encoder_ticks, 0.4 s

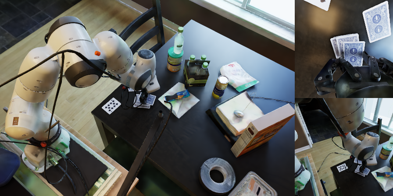R joints -51 31 25 -132 -35 156 77, 472 -181 18, 0 1 -100, 95 32 0, 59. Camera -122 -636 1171, 44 33 -84, 60 -80 0
1468,2396,2336,543,1644,3827,2920,59

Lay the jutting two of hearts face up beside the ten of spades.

1444,2353,2369,526,1685,3804,2890,57
